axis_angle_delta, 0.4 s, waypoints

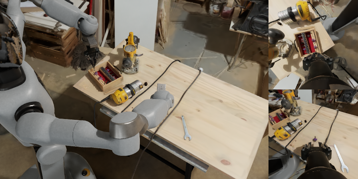R 590 -169 59, 29 41 -86, 81 -59 -1, 42. L 414 285 87, -2 0 -100, -99 13 1, 11. Camera 71 -817 1185, 32 56 -76, 87 -50 0

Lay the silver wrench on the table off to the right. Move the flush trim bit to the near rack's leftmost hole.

right position: 0.3 0.1 0.3; rotation: -0.26 -0.78 0.56 0.8
left position: 0.0 0.0 0.0; rotation: 0.28 -0.78 -0.56 0.1; gripper: 0.0
